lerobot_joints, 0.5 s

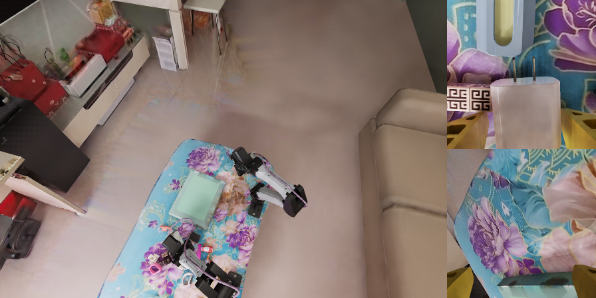R joints -27 44 36 -46 7 98, 187 -368 132, 46 -37 -80, -65 48 -59, 73. L joints -17 93 46 -26 6 17, 299 144 16, 27 -19 -95, -57 -82 0, 56. Camera 32 241 1269, 19 -50 -84, -94 -35 0
{"right_j1.pos": -26.9, "right_j2.pos": 43.9, "right_j3.pos": 35.5, "right_j4.pos": -45.8, "right_j5.pos": 7.2, "right_j6.pos": 97.6, "right_grip.pos": 78, "left_j1.pos": -16.5, "left_j2.pos": 92.7, "left_j3.pos": 46.1, "left_j4.pos": -25.5, "left_j5.pos": 6.1, "left_j6.pos": 17.2, "left_grip.pos": 59}

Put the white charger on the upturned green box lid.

{"right_j1.pos": -26.9, "right_j2.pos": 43.9, "right_j3.pos": 35.5, "right_j4.pos": -45.8, "right_j5.pos": 7.2, "right_j6.pos": 97.6, "right_grip.pos": 78, "left_j1.pos": -16.6, "left_j2.pos": 92.7, "left_j3.pos": 46.1, "left_j4.pos": -25.5, "left_j5.pos": 6.0, "left_j6.pos": 17.2, "left_grip.pos": 39}
